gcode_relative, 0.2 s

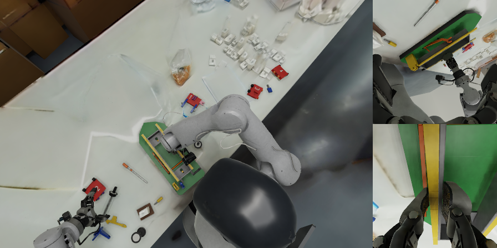R 389 -61 84, 1 1 -100, 14 99 1, 17. L 441 342 253, 17 -54 -83, 79 -43 44, 119. Camera 209 44 1186, 20 -22 -95, -74 -68 0

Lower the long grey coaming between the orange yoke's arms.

T1 G91 G1 X-0.5 Y-0.3 Z-0.4 A0.0 B0.0 C0.0 S0.0
T2 G91 G1 X0.0 Y0.0 Z0.0 A0.0 B0.0 C0.0 S120.0
